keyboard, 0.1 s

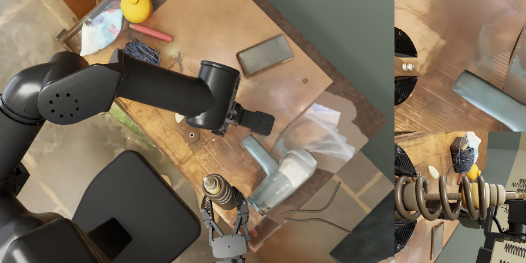R 59 923 -65, -14 28 95, 96 -20 20, 59. L 70 1010 121, 13 99 -4, -31 0 -95, 25. Camera 1061, 0 100 10, 100 0 0

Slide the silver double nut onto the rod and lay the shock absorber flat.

R> x41 L> f14 q1 x1
